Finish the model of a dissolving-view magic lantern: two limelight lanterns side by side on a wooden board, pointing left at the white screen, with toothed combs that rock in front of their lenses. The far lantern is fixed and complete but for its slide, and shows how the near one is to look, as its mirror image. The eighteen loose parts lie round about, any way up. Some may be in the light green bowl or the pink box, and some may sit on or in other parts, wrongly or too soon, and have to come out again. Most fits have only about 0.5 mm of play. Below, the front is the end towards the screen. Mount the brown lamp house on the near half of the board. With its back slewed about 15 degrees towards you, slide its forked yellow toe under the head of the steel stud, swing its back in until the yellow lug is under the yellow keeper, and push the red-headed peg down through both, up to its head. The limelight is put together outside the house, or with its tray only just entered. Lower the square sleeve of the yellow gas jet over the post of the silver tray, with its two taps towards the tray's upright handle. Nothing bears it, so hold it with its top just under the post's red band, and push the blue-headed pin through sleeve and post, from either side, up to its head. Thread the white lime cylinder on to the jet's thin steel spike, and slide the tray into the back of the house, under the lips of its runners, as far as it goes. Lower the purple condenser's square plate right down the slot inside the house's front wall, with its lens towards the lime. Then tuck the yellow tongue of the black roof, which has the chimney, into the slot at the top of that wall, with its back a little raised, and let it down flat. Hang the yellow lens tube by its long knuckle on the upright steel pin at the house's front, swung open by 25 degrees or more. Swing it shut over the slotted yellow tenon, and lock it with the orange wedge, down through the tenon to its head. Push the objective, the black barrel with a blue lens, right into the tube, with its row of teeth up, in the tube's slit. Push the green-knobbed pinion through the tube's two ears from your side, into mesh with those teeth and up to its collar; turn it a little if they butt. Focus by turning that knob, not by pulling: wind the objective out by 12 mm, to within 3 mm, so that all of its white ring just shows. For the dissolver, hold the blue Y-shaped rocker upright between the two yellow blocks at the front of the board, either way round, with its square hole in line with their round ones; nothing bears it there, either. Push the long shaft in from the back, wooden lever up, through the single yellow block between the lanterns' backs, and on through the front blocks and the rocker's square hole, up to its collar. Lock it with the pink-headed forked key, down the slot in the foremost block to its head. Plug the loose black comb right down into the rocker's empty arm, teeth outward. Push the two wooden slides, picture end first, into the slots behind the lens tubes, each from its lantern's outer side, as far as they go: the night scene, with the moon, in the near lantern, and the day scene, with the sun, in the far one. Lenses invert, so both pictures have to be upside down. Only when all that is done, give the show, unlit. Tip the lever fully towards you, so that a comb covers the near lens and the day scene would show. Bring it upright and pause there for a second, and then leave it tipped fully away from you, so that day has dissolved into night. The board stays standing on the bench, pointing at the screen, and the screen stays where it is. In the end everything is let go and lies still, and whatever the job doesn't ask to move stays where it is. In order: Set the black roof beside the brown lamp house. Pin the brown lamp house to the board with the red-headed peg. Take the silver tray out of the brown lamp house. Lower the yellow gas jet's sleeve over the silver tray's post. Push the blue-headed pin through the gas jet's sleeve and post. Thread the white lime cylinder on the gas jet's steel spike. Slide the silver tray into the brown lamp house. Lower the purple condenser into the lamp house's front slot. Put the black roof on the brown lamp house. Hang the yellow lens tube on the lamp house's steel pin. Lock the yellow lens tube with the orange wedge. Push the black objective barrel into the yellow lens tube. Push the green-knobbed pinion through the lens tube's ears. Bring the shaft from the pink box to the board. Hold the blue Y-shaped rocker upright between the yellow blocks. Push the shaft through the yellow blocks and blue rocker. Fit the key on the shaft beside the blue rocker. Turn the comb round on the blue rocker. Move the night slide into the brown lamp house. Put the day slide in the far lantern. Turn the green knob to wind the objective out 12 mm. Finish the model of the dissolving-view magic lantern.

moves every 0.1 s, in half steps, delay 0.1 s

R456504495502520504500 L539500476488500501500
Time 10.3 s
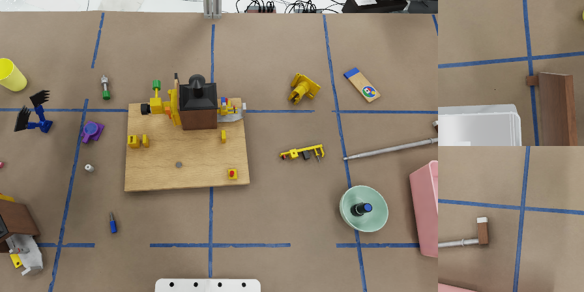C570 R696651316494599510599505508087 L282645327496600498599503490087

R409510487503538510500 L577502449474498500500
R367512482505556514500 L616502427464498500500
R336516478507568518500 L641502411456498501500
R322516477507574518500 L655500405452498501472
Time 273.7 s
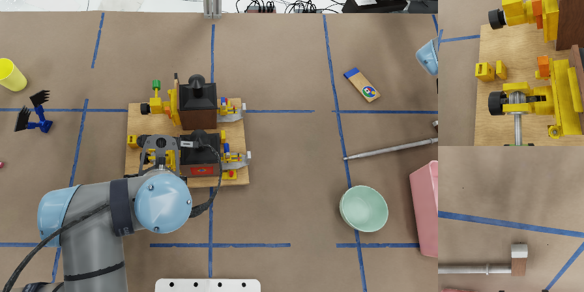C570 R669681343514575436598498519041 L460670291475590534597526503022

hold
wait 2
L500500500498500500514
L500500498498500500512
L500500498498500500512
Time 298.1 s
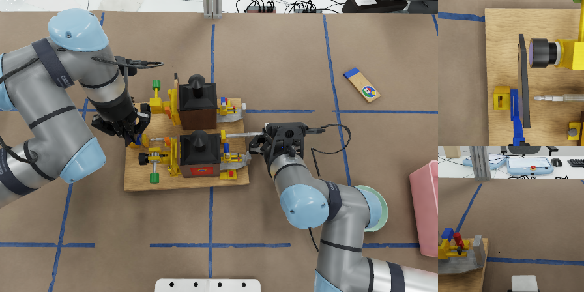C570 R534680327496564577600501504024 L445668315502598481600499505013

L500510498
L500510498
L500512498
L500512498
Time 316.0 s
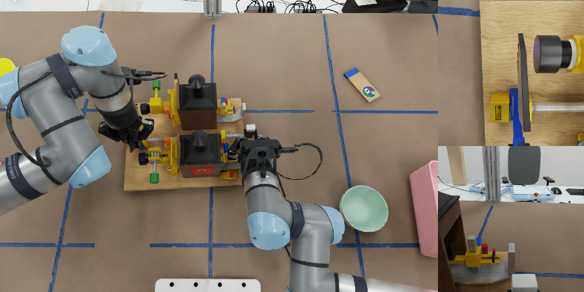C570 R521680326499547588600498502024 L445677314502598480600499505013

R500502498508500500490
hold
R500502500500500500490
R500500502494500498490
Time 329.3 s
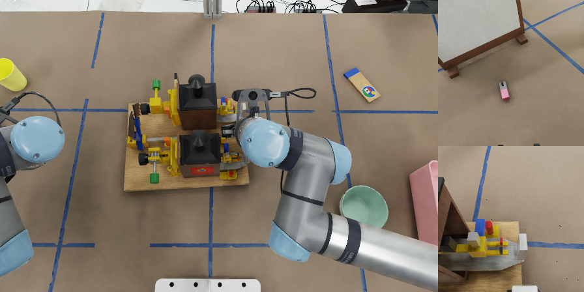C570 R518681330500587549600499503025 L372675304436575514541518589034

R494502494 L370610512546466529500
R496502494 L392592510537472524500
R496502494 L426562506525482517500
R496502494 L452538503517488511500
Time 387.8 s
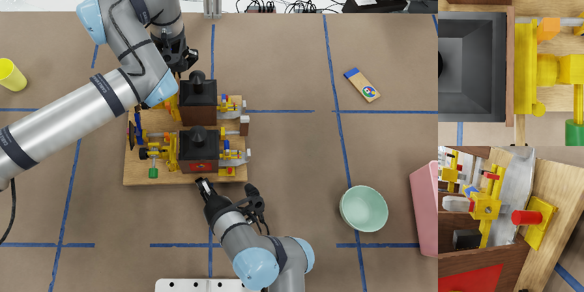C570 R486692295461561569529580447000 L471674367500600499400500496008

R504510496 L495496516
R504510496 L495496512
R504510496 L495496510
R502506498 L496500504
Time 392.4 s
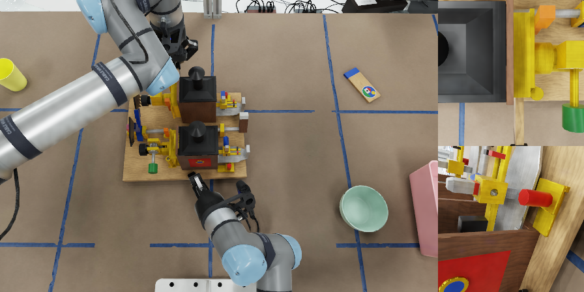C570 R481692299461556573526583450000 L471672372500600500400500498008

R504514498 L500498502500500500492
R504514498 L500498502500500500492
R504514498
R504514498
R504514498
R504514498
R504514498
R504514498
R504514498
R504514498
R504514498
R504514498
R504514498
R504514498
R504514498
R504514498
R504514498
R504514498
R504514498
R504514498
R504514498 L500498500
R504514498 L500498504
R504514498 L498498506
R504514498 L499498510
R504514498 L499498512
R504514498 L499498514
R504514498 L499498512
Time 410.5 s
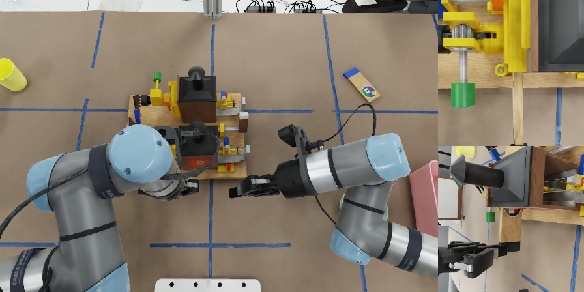C570 R505657279419558492557582506001 L473672281501600501600499502008

L498502508
L498500504
hold
hold
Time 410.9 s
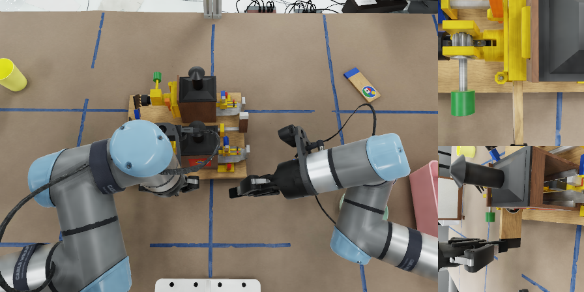C570 R505657279419558492557582506001 L473672283501600501600499502008

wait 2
L498502504
L498504508
L499504514
L499502520
L499502524
L500500528
L500500526
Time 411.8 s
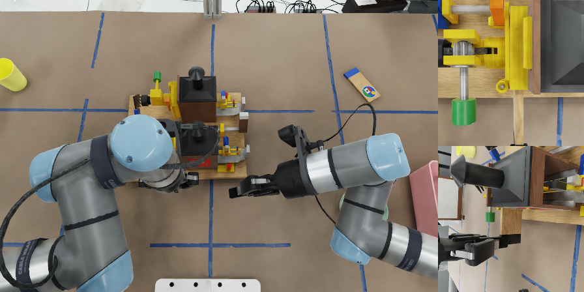C570 R505657279419558492557582506001 L473672285501600501600499502008

L500500526
L499500522
L499500518
L501500512
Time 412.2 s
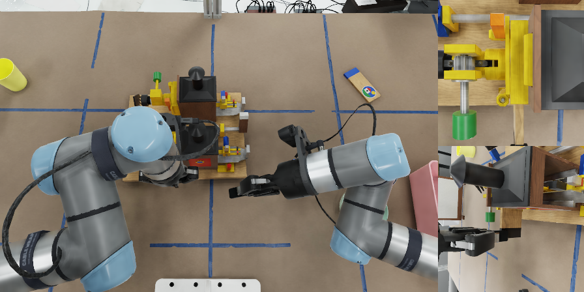C570 R505657279419558492557582506001 L473672288501600501600499502008

L500500508
L500502504
hold
hold
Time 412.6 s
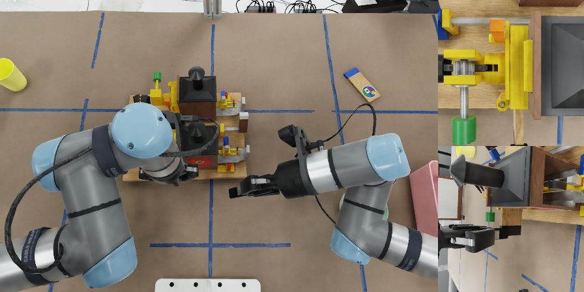C570 R505657279419558492557582506001 L473672289501600501600499502008

hold
L500500502502502500514
L500500502502502500512
L500500502502500500512
L500500502502500500512
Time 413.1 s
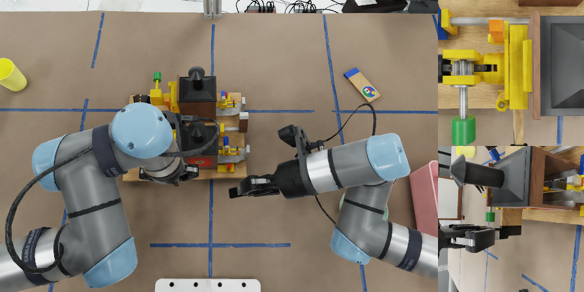C570 R505657279419558492557582506001 L473672290501600501600499502012

hold
hold
hold
hold
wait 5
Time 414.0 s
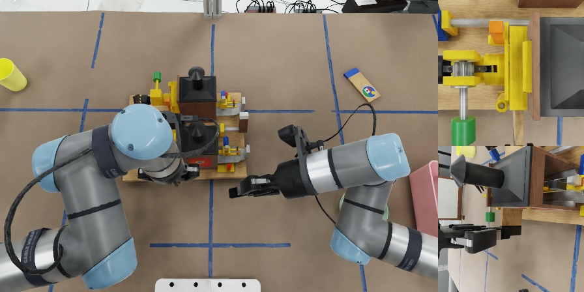C570 R506657279419558492558582506001 L473672290501600502600499502020

R538508528504498492499 L498474500
R575516556507494484499 L498448500
R611526581511492475499 L499424510500492498500
R634532598512490469499 L499408522502484496500
R649534607514490467499 L501402558501452486500
R655536611514490465499 L502402592503426480500
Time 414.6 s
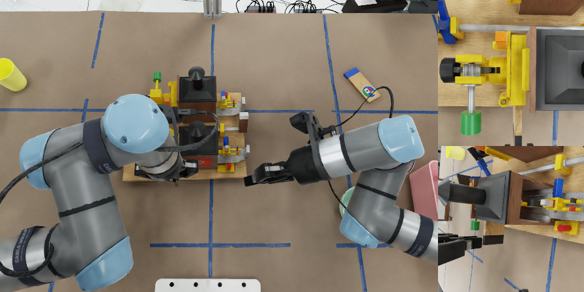C570 R516659287424565492564576511001 L473664290502600502600498505020

R655534611514490465499 L501402620502402472500
R655534611514490465499 L502402638502386468500
R657534613512488465540 L505404646502378466500
R661536615512488465540 L505408652502374464500
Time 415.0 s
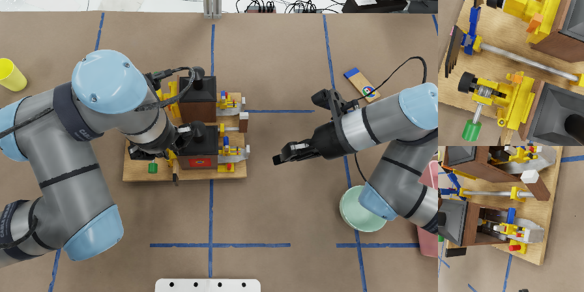C570 R533663299434574494573566518001 L473654301510599505593489534020

R661536617512488465540 L509420652498374462500
R663536616512488465540 L513430651496374460500
R663536616512486463540 L519448649491376456506
R665536616512486463540 L523462645487378455506
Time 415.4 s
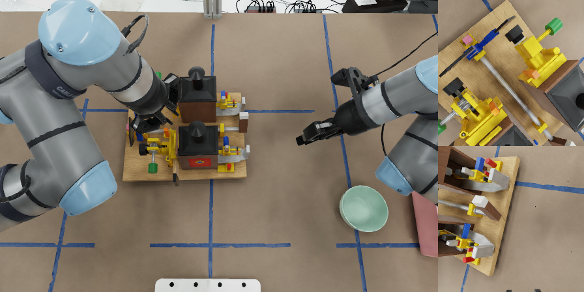C570 R551667313445584495580554525026 L474644319520597513561477576020

R661534615510486463532 L531472642483380451506
R657532613508484463531 L535478642481382449506
R657532613508484463523 L542478640477384445500
R657532613506484464509 L548474637475384443500
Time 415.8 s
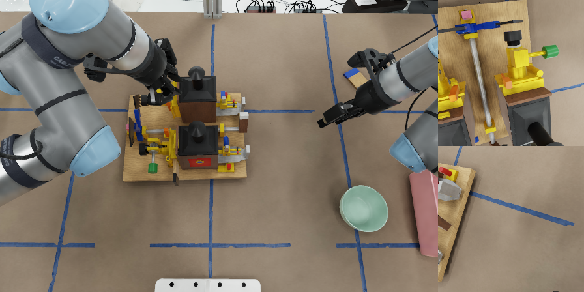C570 R573672329461592497587538533066 L477640338531593522504476597026

R657532613506484464500 L554468635470386442500
R659532615506484464500 L560462633468388440500
R659532615506484464500 L566456630466392438500
R659532615506484464500 L570452628464394436500
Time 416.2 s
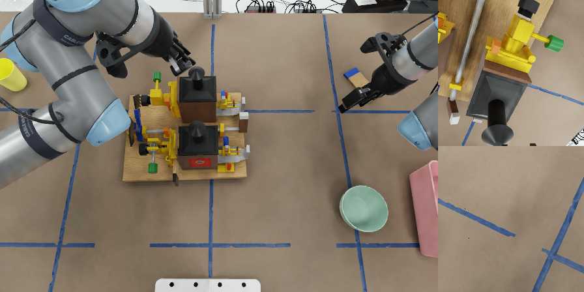C570 R592676343476597497589523540071 L484637354541587529454492588026

R659532615506484464500 L576448628460396432500
R659532615508484463500 L580446627456396429500
R636526598506486470500 L581446621456402429500
R615522583504488474500 L581446617456406429500
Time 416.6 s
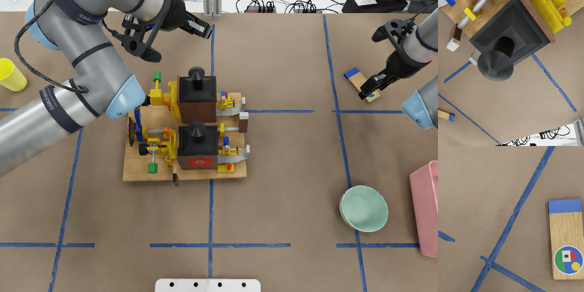C570 R611680357491600499588508546071 L493631369550579536422522559026

R579514555503492482500 L568454598462422440500
R548508535501496490500 L557460583467434450500
R527504518502498494500 L538472558478456465500
R513502509 L524480537487472479500
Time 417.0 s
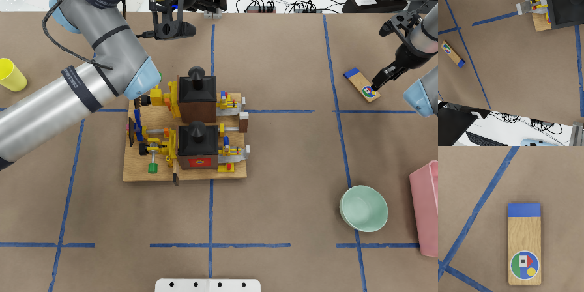C570 R622682364499600500587500550071 L501626380556572541417548527026

R506500506 L511488521493486488500
R502500504 L505492514498492494500
L502494508
L500494506
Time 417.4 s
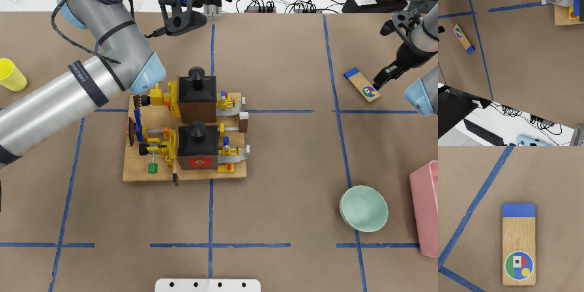C570 R623682365501600501587499550071 L504625384557570543419557515026

L500496504
L498496504
hold
hold
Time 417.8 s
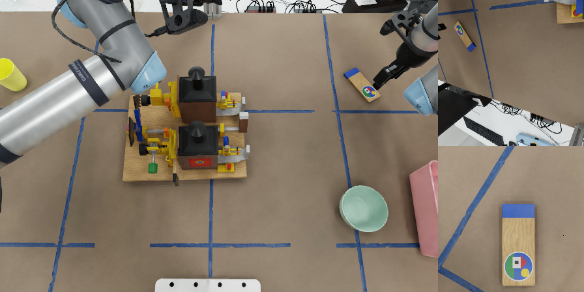C570 R623682365501600501587499550071 L504624384557569544419558514026

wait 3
R496524506
R491546515
R487568521
R481584525
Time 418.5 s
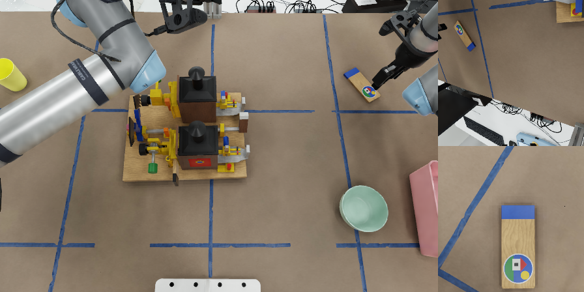C570 R623684366500600501587499550071 L504624385557569544419557514026

R483582523
R487576519
R491566513
R494556506
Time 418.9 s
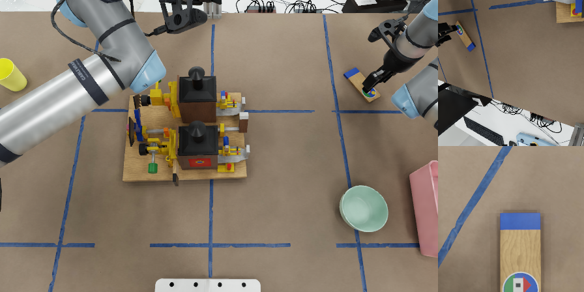C570 R621693369500600501587499550071 L504624385557569544419557514026

R496544502
R498532500
R498524500
R498518500
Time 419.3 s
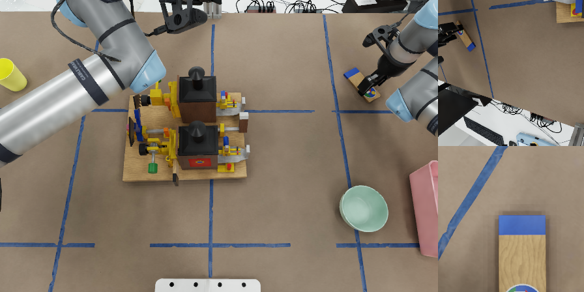C570 R621699370500600501587499550071 L504624385557569544419557514026

R500512500
R500508498
R500506498498500500460
R498504498498500500460
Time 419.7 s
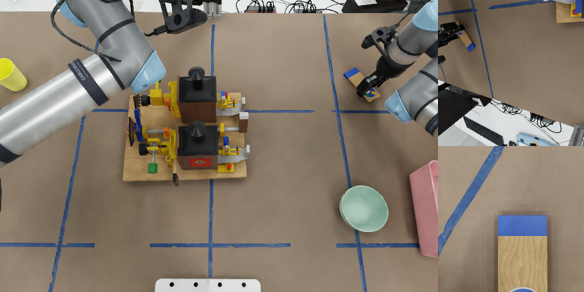C570 R621700370500600501587499550071 L504624385557569544419557514026

R498504498498500500460
hold
R500502498500500500460
R500502498500500500460
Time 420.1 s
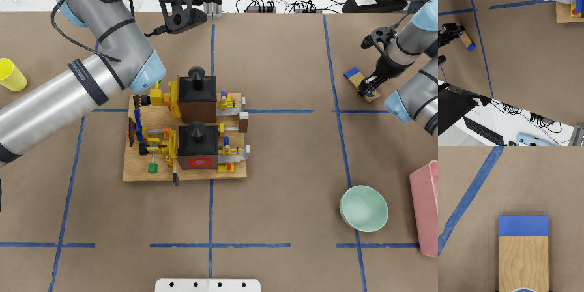C570 R621701370500600500587500550049 L504624384557569544419557514026

R500502498500500500460
R500502498500500500460
R500476498
R500452498
R492428498
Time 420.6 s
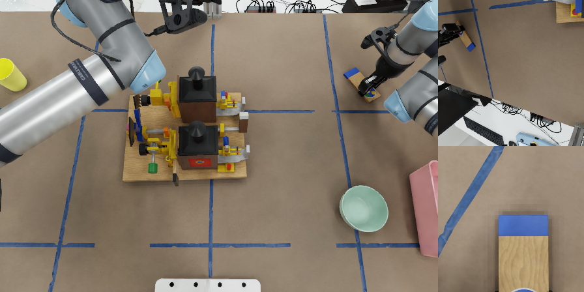C570 R620700370500600500587500550049 L504624385557569544419557514026

R486412503502500504490
R446410503503502516490
R406412504506504526490
R372418504506506536490
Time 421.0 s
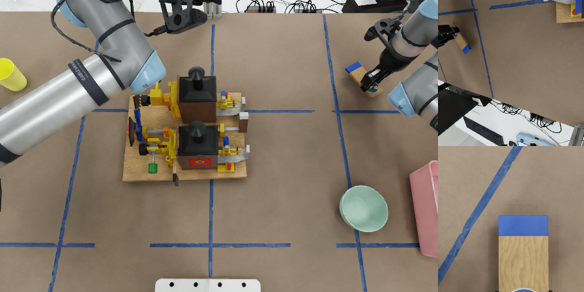C570 R617692370498600500587501550049 L504624384557569544419557514026

R352420505506506540490
R336422504507508546490
R324418507509506548490
R320420505507506550490
